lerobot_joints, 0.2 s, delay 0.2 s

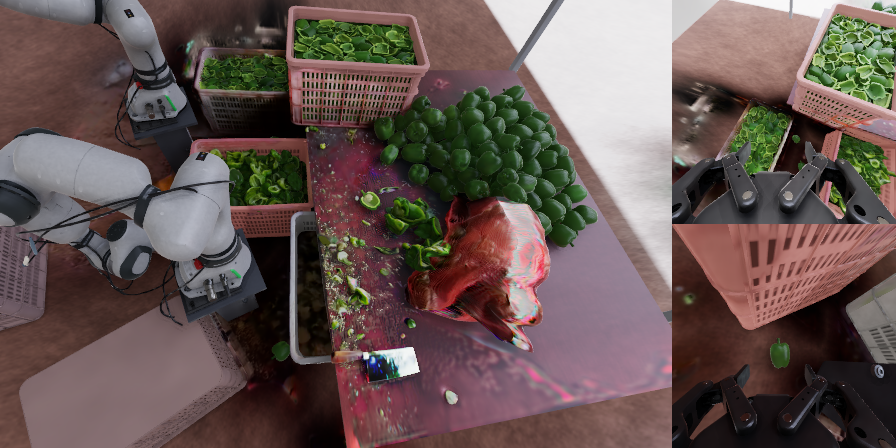R joints 147 69 6 -126 109 201 3, -102 -184 143, 44 4 -90, 59 -77 25, 89. L joints 9 -64 4 -163 -1 127 12, 348 446 747, 48 0 -88, 0 -100 -1, 89. Camera 68 -814 1302, 29 38 -88, 88 -46 9
{"right_j1.pos": 146.7, "right_j2.pos": 69.1, "right_j3.pos": 5.5, "right_j4.pos": -126.0, "right_j5.pos": 108.9, "right_j6.pos": 200.8, "right_j7.pos": 2.7, "right_grip.pos": 100, "left_j1.pos": 8.5, "left_j2.pos": -63.5, "left_j3.pos": 4.2, "left_j4.pos": -162.6, "left_j5.pos": -1.4, "left_j6.pos": 127.1, "left_j7.pos": 11.5, "left_grip.pos": 100}

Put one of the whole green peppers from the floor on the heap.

{"right_j1.pos": 149.3, "right_j2.pos": 76.2, "right_j3.pos": 4.0, "right_j4.pos": -120.4, "right_j5.pos": 108.6, "right_j6.pos": 200.2, "right_j7.pos": 3.8, "right_grip.pos": 100, "left_j1.pos": 8.5, "left_j2.pos": -63.5, "left_j3.pos": 4.2, "left_j4.pos": -162.6, "left_j5.pos": -1.4, "left_j6.pos": 127.1, "left_j7.pos": 11.5, "left_grip.pos": 100}
